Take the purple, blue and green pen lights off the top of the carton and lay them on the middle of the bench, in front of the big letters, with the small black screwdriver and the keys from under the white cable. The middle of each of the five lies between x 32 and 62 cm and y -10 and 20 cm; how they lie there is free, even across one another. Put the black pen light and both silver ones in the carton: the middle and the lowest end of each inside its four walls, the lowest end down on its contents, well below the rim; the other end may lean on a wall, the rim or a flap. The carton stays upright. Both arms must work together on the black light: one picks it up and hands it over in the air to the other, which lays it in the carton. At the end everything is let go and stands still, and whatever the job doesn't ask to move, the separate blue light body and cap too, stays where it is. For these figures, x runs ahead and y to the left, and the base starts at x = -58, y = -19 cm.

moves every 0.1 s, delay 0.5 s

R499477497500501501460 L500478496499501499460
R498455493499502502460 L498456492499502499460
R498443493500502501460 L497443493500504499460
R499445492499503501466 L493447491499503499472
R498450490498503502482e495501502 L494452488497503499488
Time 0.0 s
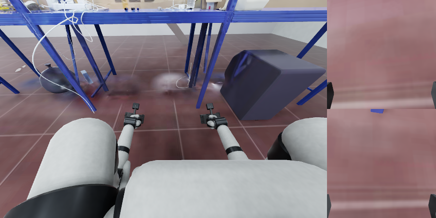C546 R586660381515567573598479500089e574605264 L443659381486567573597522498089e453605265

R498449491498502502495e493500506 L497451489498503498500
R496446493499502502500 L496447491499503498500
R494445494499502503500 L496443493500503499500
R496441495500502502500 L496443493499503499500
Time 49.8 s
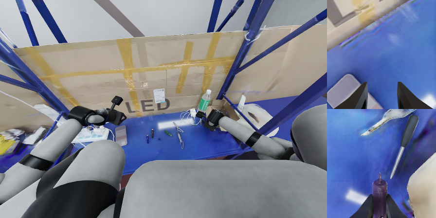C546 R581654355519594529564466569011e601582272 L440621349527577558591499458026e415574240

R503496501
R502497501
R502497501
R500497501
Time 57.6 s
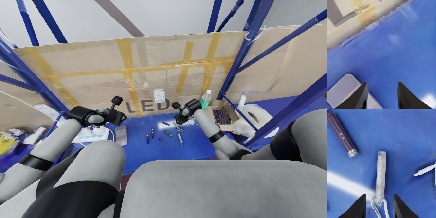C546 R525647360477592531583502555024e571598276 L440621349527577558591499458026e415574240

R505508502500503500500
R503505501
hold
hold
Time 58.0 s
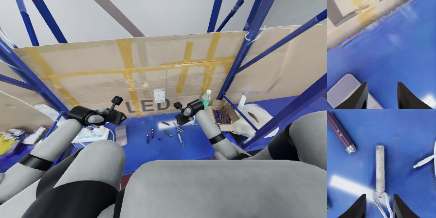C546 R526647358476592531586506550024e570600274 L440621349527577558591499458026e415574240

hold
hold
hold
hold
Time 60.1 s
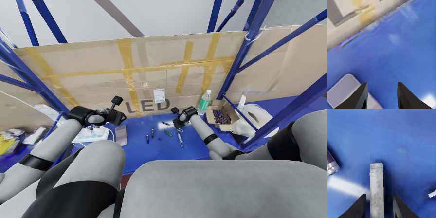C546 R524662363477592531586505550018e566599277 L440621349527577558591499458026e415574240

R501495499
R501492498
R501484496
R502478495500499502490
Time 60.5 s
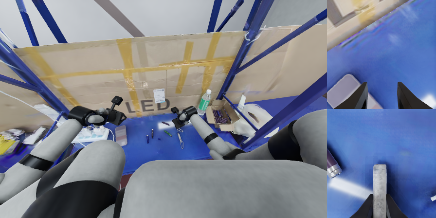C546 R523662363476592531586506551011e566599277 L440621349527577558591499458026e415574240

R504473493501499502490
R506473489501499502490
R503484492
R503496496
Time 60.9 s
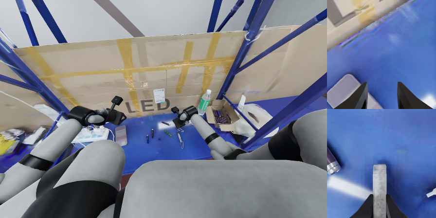C546 R524660363476592531586505551011e568599277 L440621349527577558591499458026e415574240

R502501497
R501501497
R501500498
R501500498
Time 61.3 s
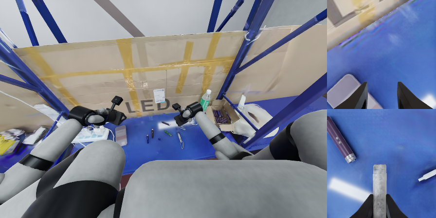C546 R524650361473590533584505553011e571599275 L440621349527577558591499458026e415574240

hold
hold
hold
R512493498501502500490
R524487497503504499490
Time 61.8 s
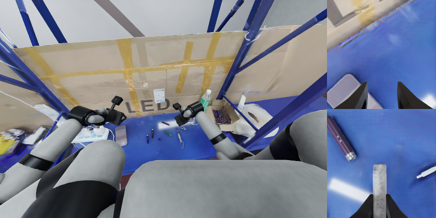C546 R525649360473590533584506553011e572599274 L440621349527577558591499458026e415574240

R533484498505506498490
R533485498505506498490
R534488498504506498490
R535489500503506498490
R535491502502507499490
R534492504502507499490
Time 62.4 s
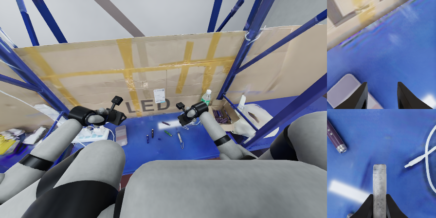C546 R531646359474590536587505550011e575600271 L440621349527577558591499458026e415574240

R533494505501507500490e512495497
R532496506500507500490e512494500
R536496510501508498490
R536497512501508499490
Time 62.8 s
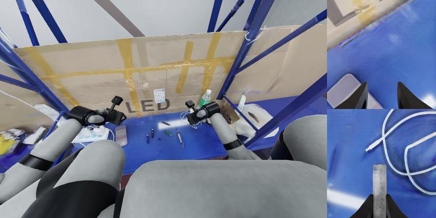C546 R546642359480588542591501542011e580601266 L440621349527577558591499458026e415574240

R534495513502508500490
R533494513502507500490
R532495513501507500490
R533495514501507499490
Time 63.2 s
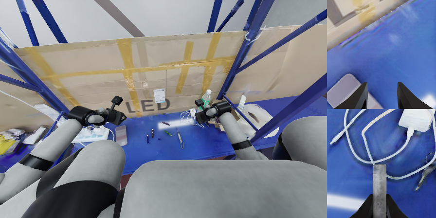C546 R559641360484589544595501532011e584600264 L440621349527577558591499458026e415574240

R533495517501508499490
R531496518500508500490
R531496521499508500490e506483522
R528496524499508500490e506480526
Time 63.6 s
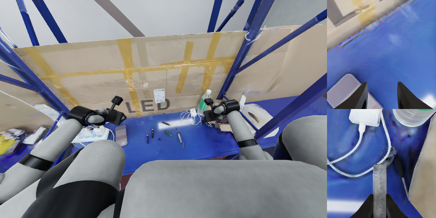C546 R572641363490589545598500522011e586599265 L440621349527577558591499458026e415574240

R530496526498509499490
R532497526497509499490
R516494519500505500490
R507500518502502500490
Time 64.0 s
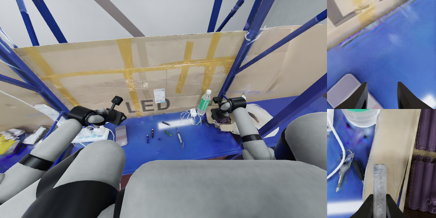C546 R588643368496590543600501509011e587596270 L440621349527577558591499458026e415574240

R506509518501502500490
R507513514
R502506514
R498503514
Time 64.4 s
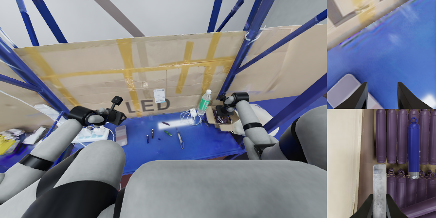C546 R600645375501593537600501496011e588588280 L440621349527577558591499458026e415574240

R497504511
R498505508
R498502508
R498499508
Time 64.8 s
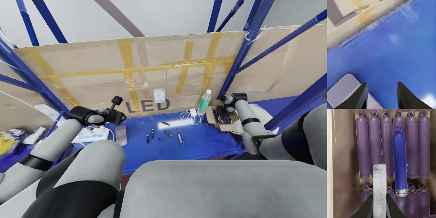C546 R604650379501593536600502492011e587584286 L440621349527577558591499458026e415574240

R498502506
R499504506
R499504506
R499501504500500499514
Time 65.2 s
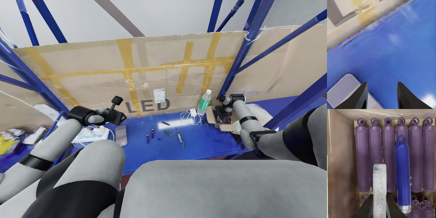C546 R604653381501593537600502493011e586582289 L440621349527577558591499458026e415574240

R499500503500500499509
R499499502501500499507
R499497504
R499496504
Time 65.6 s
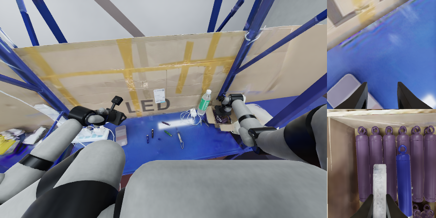C546 R604654383501592538600502493011e585581291 L440621349527577558591499458026e415574240

R500497503
R500498503
R500498502
R500498501
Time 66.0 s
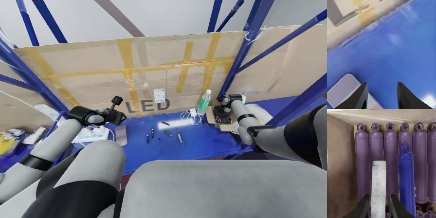C546 R603656383501593537600502492019e584580292 L440621349527577558591499458026e415574240

R500498500
hold
hold
hold
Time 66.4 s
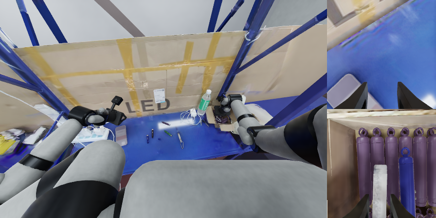C546 R603655384501592538600502493019e584580292 L440621349527577558591499458026e415574240

hold
R501492496
R501484494
R504475489500500498500
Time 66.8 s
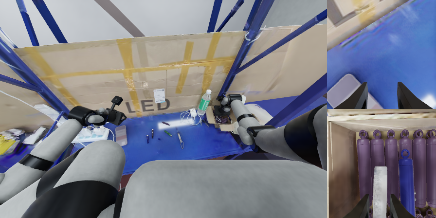C546 R603655384502592539600501493019e584580291 L440621349527577558591499458026e415574240

R506471484499500496500
R508478483500500491500
R508485485500500486500
R507495485500500486500
R506499489500500487500
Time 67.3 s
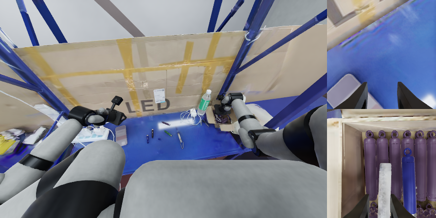C546 R602650383502592539600501494019e585583289 L440621349527577558591499458026e415574240

R505500492499500490500
R503503496499500495500
R502504500
R503506502
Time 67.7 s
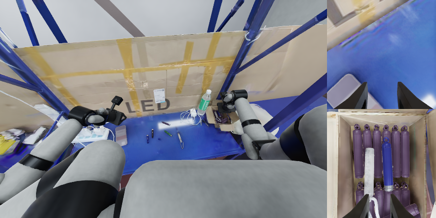C546 R605641378515590541599486493019e587588282 L440621349527577558591499458026e415574240

R503506502500500499500
R500502502e495501501
R499498503e495501501
R497499502
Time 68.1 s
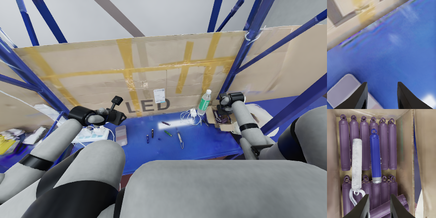C546 R607641376525588540597475493019e587590279 L440621349527577558591499458026e415574240

R499498501
R499498501
R499498501
R499498501
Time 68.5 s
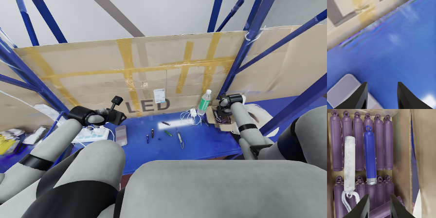C546 R609644376528587540596473493019e586591280 L440621349527577558591499458026e415574240

R500498500
R500498500
hold
hold
hold
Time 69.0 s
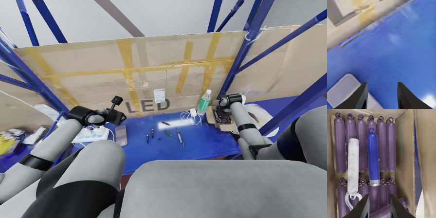C546 R608644376527588540596474493019e585591280 L440621349527577558591499458026e415574240

R501510503500499501500
R502522507499498501500
R503523507
R499517508500498501500
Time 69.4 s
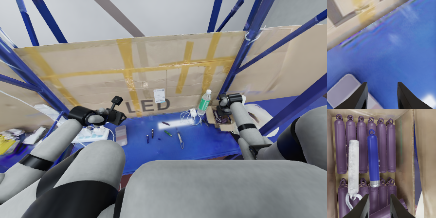C546 R608643376527587541596474493019e585591280 L440621349527577558591499458026e415574240

R500508512
R502506511
R501505507
R499502505
R498502503
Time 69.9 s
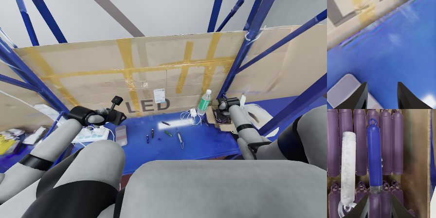C546 R609653377525589539597475495019e585589282 L440621349527577558591499458026e415574240

R498502502
R498501501500500501481
R498500501500500501481
R498500501500499500489
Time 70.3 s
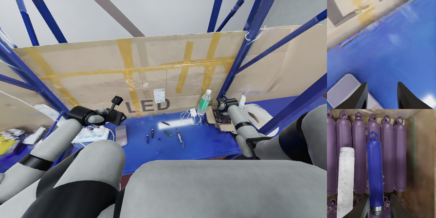C546 R610655380524588540597475495019e584587285 L440621349527577558591499458026e415574240

R498501500499499500489
R499500501500500500489
R498497500
R498492499
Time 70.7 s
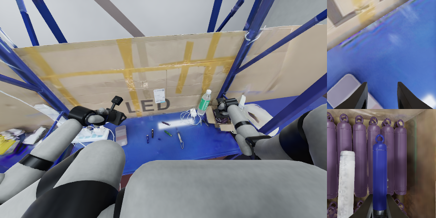C546 R610656381524588540597476495012e583587286 L440621349527577558591499458026e415574240

R498485495
R499479493
R500474490500501500490
R499472488500502500490
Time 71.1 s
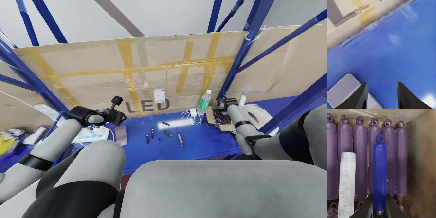C546 R610656381524588540597476495011e583587286 L440621349527577558591499458026e415574240

R502483491
R504494496
R504500496
R504500496
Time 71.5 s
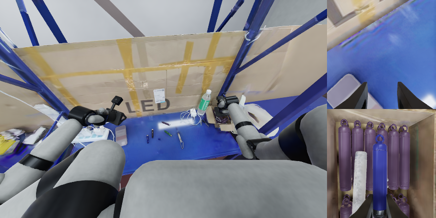C546 R607650380522588542597477496011e584588283 L440621349527577558591499458026e415574240

R503500497
R503499497
R503499497
R502498499
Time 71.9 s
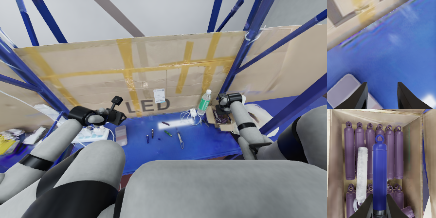C546 R606644379523588542597478495011e585590281 L440621349527577558591499458026e415574240

hold
hold
hold
hold
hold
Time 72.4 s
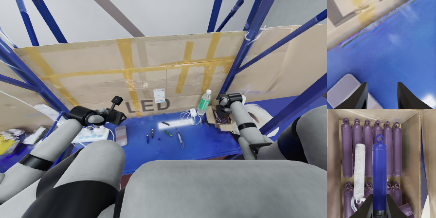C546 R607644378523588541597477494011e586590280 L440621349527577558591499458026e415574240

hold
R489497492501497501490
R478495485502493502490
R471496480502491502490
R470500477500491502490
R468500478500490502490
R468499480500490502490
R468500481500491503490
R467501481499491503490
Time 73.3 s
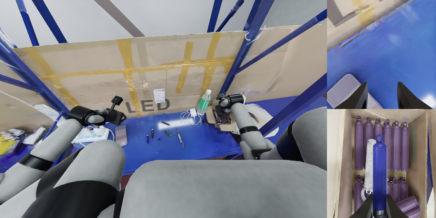C546 R602641375520587545598478499011e587593276 L440621349527577558591499458026e415574240

R466501481499490502490
R465501483499490502490
R466501483499490502490
R466501483498490502490
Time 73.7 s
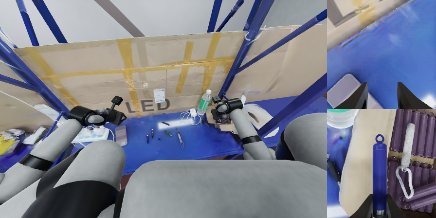C546 R590640367513587548597480511011e589597267 L440621349527577558591499458026e415574240

R466501483498490502490
R466500484499490502490
R466500484499490502490
R467501483498491502490
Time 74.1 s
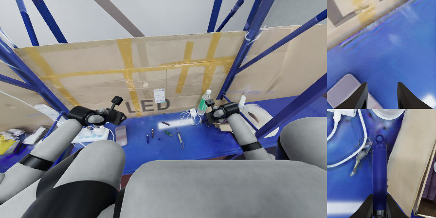C546 R577640360504587549595482524011e590598261 L440621349527577558591499458026e415574240

R467500484498491502490
R467499484499491502490
R468499485499491502490
R469498485499491501490e503495502
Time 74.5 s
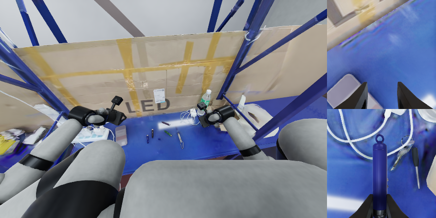C546 R563640354496588547592484537011e590599259 L440621349527577558591499458026e415574240

R468499485500490501490
R468496488501490502490
R469498491501491502490
R468500492500491502490
